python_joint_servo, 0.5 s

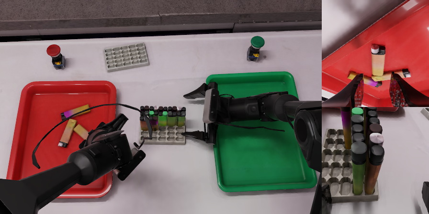R joints 3 125 -59 -93 -56 26, 374 -91 27, 19 83 -52, 98 -15 12, 100. L joints -46 101 -56 38 50 61, 300 139 76, 42 30 -86, -71 70 -10, 30. Camera -2 0 871, 43 -2 -90, -6 -100 0
right.servo_j([0.050, 2.180, -1.021, -1.620, -0.970, 0.462])
right.gripper.move(0.100)
left.servo_j([-0.809, 1.771, -0.972, 0.671, 0.877, 1.064])
left.gripper.move(0.030)

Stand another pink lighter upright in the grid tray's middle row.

right.servo_j([0.049, 2.182, -1.022, -1.637, -0.953, 0.470])
left.servo_j([-0.808, 1.790, -0.974, 0.663, 0.879, 1.063])
left.gripper.move(0.029)
